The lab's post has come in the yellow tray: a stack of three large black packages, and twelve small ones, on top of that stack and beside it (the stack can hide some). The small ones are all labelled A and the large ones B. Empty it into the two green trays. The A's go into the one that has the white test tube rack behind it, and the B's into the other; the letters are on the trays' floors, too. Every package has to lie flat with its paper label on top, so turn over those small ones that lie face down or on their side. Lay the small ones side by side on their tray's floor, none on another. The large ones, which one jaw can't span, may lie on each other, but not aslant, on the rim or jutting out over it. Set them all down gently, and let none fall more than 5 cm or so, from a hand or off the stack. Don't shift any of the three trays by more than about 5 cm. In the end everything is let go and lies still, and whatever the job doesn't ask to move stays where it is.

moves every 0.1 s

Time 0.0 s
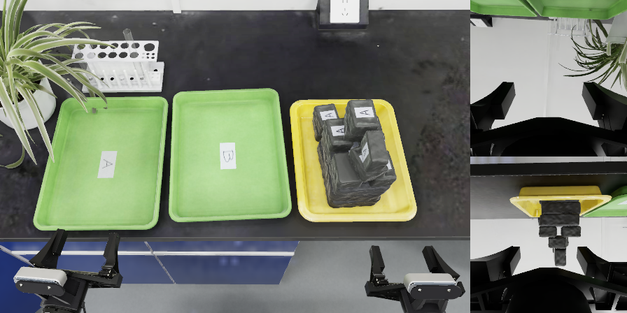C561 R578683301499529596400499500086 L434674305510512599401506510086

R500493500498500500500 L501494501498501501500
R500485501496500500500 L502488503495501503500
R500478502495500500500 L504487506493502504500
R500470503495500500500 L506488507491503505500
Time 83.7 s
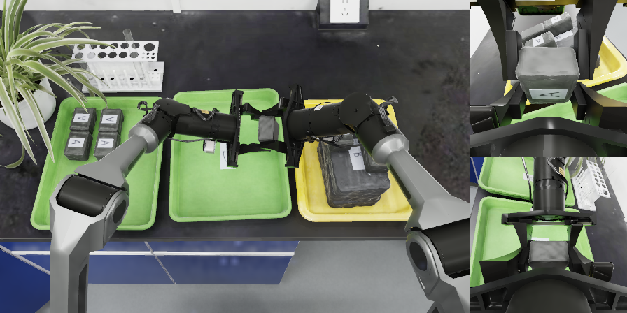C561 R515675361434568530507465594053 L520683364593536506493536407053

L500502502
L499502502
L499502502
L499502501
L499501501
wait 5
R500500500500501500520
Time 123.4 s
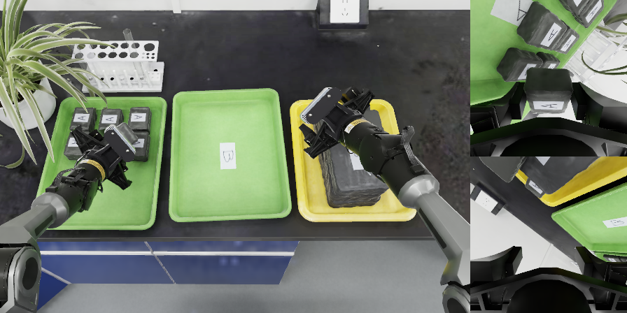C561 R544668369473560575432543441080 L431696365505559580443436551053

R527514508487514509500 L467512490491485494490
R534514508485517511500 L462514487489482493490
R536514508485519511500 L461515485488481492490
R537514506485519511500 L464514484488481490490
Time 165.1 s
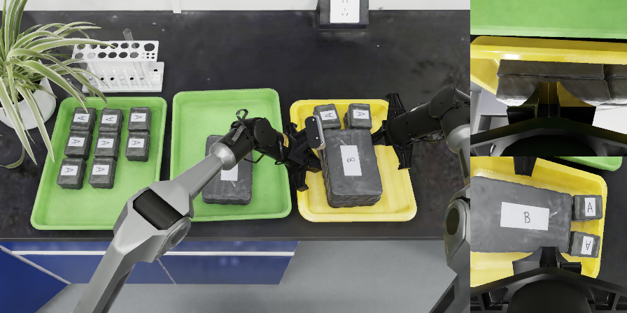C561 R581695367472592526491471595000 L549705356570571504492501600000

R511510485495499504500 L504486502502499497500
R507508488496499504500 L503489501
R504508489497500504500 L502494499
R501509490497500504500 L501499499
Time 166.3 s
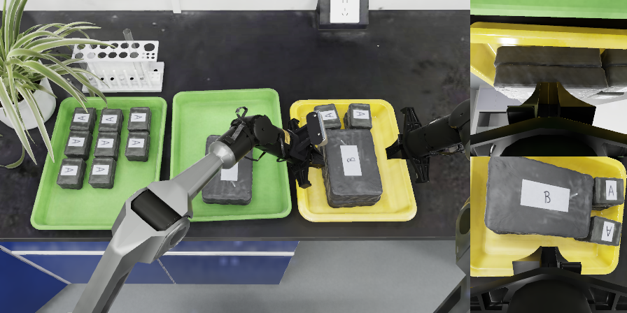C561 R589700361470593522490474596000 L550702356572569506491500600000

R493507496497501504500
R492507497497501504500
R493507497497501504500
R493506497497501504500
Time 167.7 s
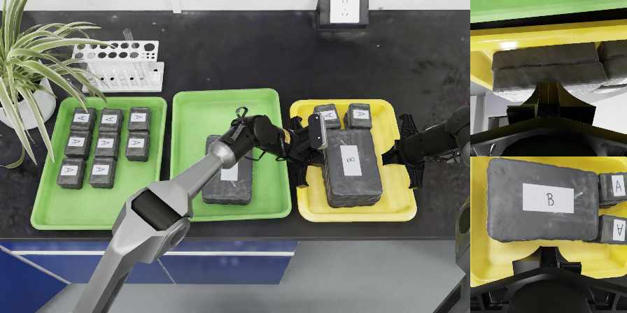C561 R588703358468592520498478598000 L550702357572569508499490599000

R500502503 L499509506503501500500
R500511503 L499519505
R500517503 L500524504
R499520503 L500526503
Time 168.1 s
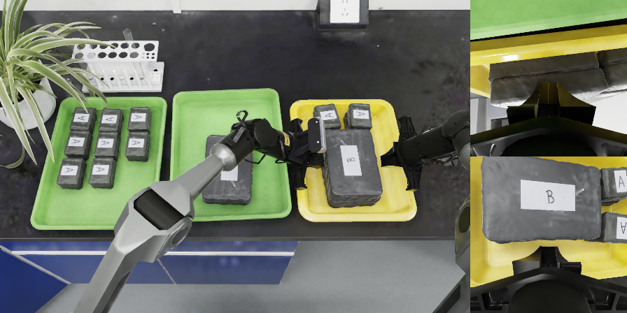C561 R588707359468592521500478597000 L550706358572569509500488599000

R499515502 L500519503
R499509502 L500511502
R496502502 L503504502
R493499502 L506501501
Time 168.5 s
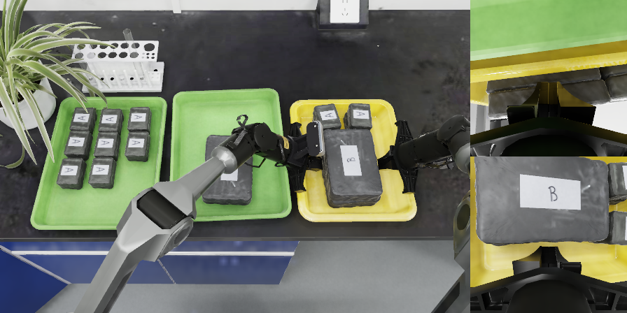C561 R587710359468592521500477597000 L551710359572569509499488599000

R489497501 L510499501
R486496501 L512497500
R487496501 L511498498
R486495501 L511499497
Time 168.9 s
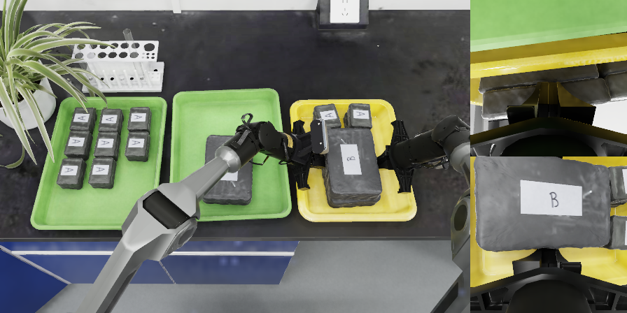C561 R585710359470593522501477597000 L552710360572569510499487599000

R487496500 L510499496
R487496500 L510499494
R487495499 L509499493
R488495499 L509498493
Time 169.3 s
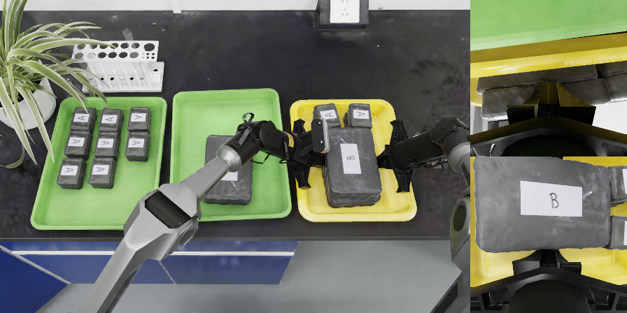C561 R585710360471593523501476597000 L553710361571569510498488599000

R488495499501497501500 L510498493
R487495499501497501500 L510498493
R487495499501497501500 L509498493
R488496499500497501500 L509498493
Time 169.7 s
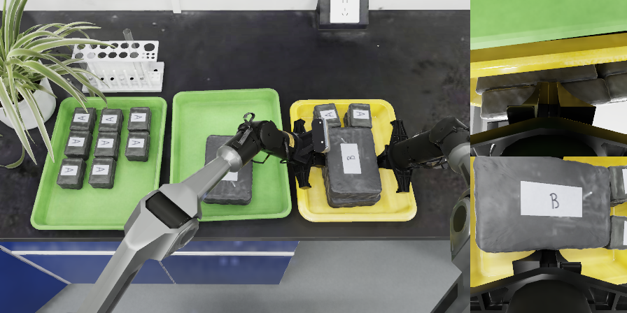C561 R585710360471593524501476597000 L553710361571570510498488599000

R489491494498496503500 L508491491
R490487490497496505500 L508483488500500497500
R489481488497496505500 L507478486501500498500
R490477488497497505500 L508472486
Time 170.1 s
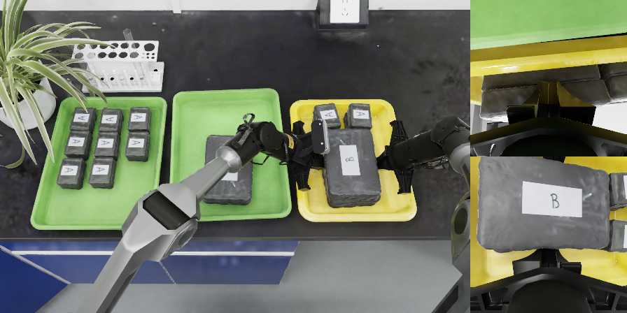C561 R584708358469593521499477597000 L552709359570571509498489599000

R490476491498498504500 L508469489
R490478493499499503500 L507466491502500497500
R491485494499499503500 L508470492502500497500
R491491496499499503500 L509474493502501497500
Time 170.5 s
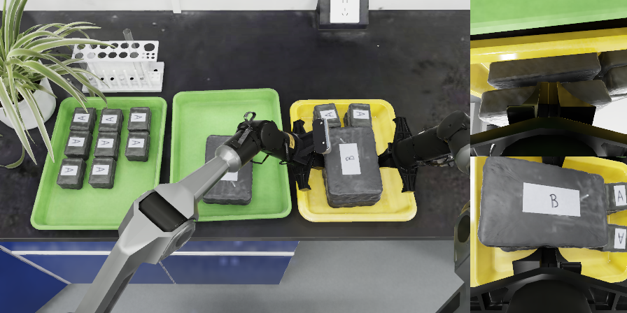C561 R584702356469592522499477597000 L551706357569572510498489599000

R492495497498499503500 L509478494502501496500
R492496498498499503500 L510479495502501496500
R492496498 L510479496502501496500
R493496499 L510479496502500496500
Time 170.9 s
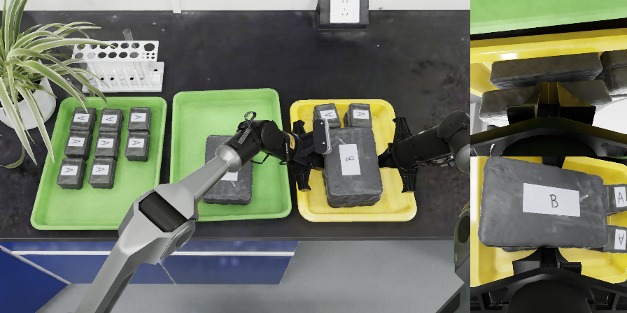C561 R583702356468592521498477597000 L551706357568573509498489599000

R493497499 L510480496502500496500
R493497499 L510480497502500495500
R494498499 L510481497502500495500
R493498499 L510481497502500496500
R493498499 L510481497502501496500
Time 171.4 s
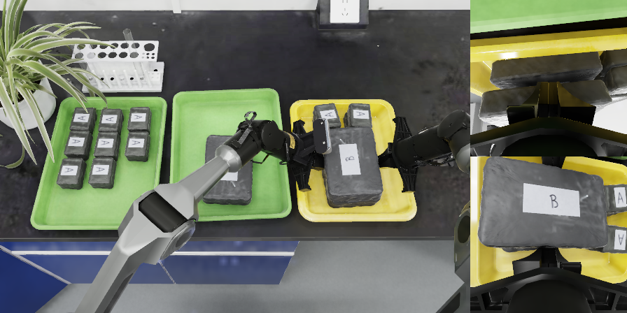C561 R583702356468592521498477597000 L551706357568573509498490599000

R494498499 L510481497502500495500
R494498499 L510481497502500495500
R493498499 L510482497503500495500
R493498499 L510482497503500495500
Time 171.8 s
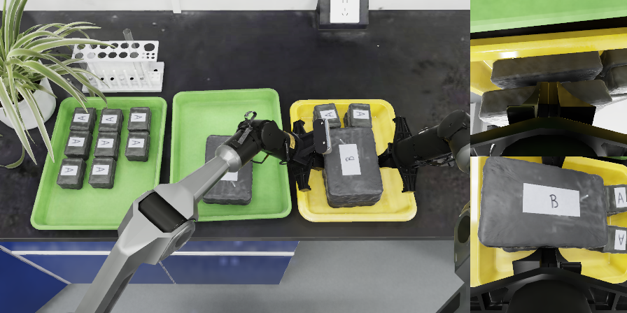C561 R583702356468592521498477597000 L551706357568573509498490599000

R494498499 L510482498503500495500
R494498499 L509483498502500496500
R494498499 L509484498502500496500
R494498499 L510484498502500496500
R494498499 L510484498502500496500
R494498499 L510484498502500496500
R494498499 L509484498502500496500
R494498499 L509485497502500496500
R494498499 L509485497502500496500
R493499499 L509485498502500496500
R494499499 L509486498502500496500
R494499499 L509486498502500496500
R493499499 L509486498502500496500
R494499499 L509486498502500496500
R493499499 L509486498502500496500
R493499499 L509486498502500496500
R494499499 L509486498502500496500
R487496498 L502482497502500497500
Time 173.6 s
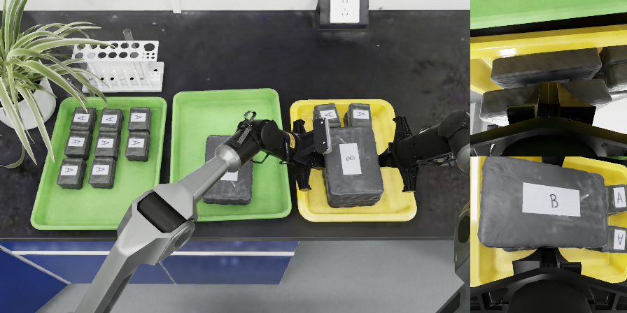C561 R583702356468592521498477597000 L551704357568572509498489599000

R480493498500500501500 L494479497501500498500
R472493499 L487480498501500499500
R468495500 L482484499
R465499501 L478489499501500500500
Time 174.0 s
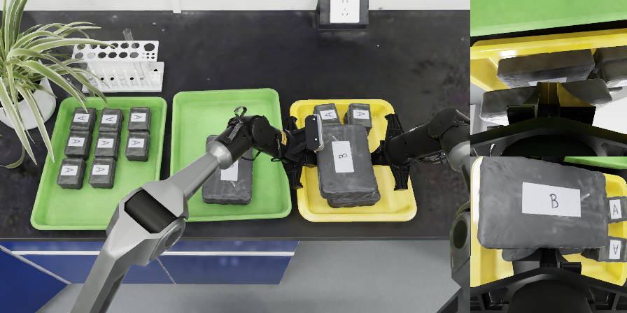C561 R577699356468593521497477597000 L545701356567574509498489599000

R463501501 L477492499501500500500
R461500503 L475493500501500501500
R460500504501501501500 L473494501
R459499504 L471495501501500501500
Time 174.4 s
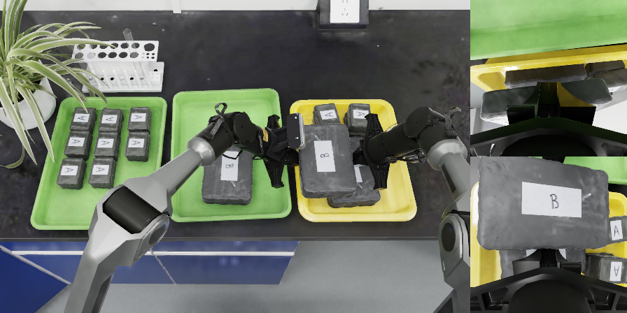C561 R566700356468593520498478598000 L534700357564576510498489599000

R458499504 L470496501501500501500
R457498505 L469497501500500502500
R456497506503501501500 L468499500
R455497507503501501500 L467501500499500502500
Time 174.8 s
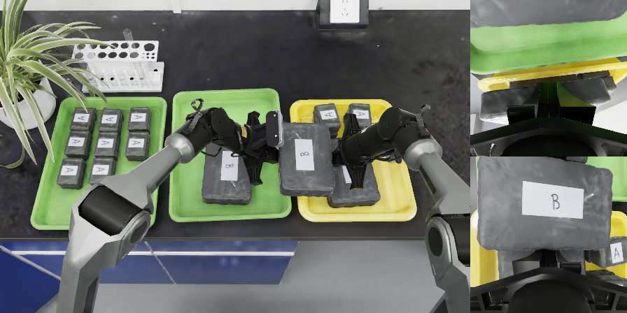C561 R555700356469593520499479598000 L522699358562578511499487599000

R454497508504500501500 L466502499498500502500
R454496509504499501500 L466503499497500502500
R453497509504499501500 L465505498497500503500
R451496510504499501500 L464506497497500503500
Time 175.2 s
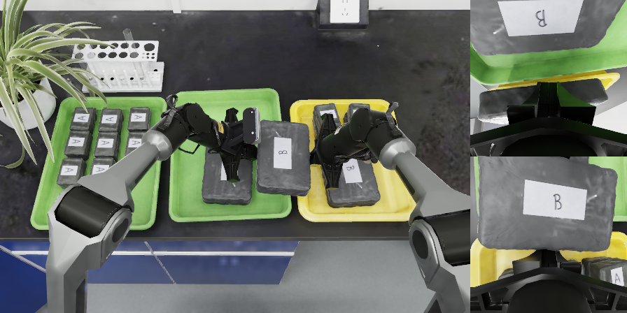C561 R542701356469593519500480598000 L510697359560579513498486599000

R450495510505499502500 L463508497497500503500
R449494512506499502500 L461509496496500503500
R448492513506499502500 L461510495495501504500
R446490514507499502500 L459512494494501504500
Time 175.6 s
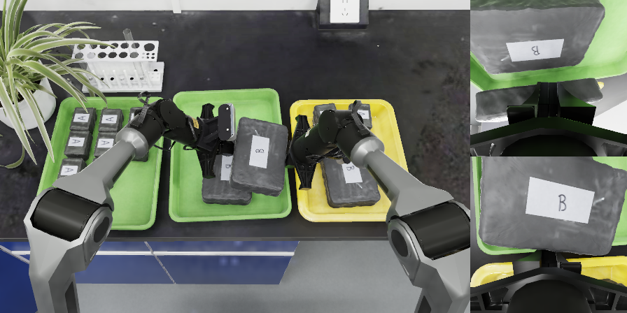C561 R530702356470594517500482598000 L498696361557581516497483598000

R446488515508499502500 L459515492493502504500
R461487515508499503500 L473517489492502503500
R465490516509500503500 L477524487491502503500
R466493519510500503500 L477531486491502504500
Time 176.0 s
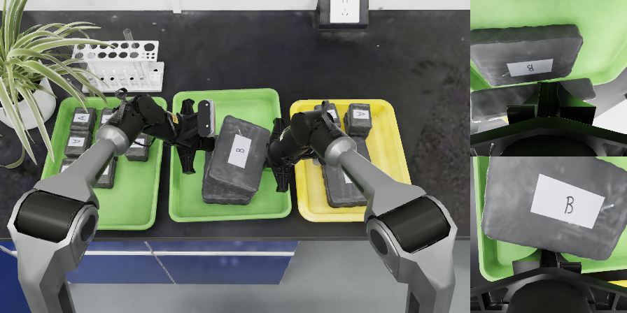C561 R518705355471595513499486599000 L486695363554582518496481598000

R472490521511500504500 L482530485491503503500
R479495522512500504500 L490535485491503503500
R486499523513500504500 L497538485491503502500
R489496525513501505500 L499536485490502502500
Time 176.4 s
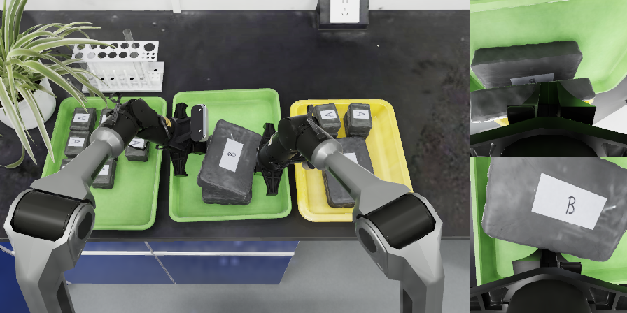C561 R514709354472595512498487599000 L482699364551584519497479598000

R490497524513500504500 L500538484489502501500
R491497524512500504500 L501538483489502501500
R492495524512500504500 L502535481489502501500
R492494524512500504500 L502533480488502501500
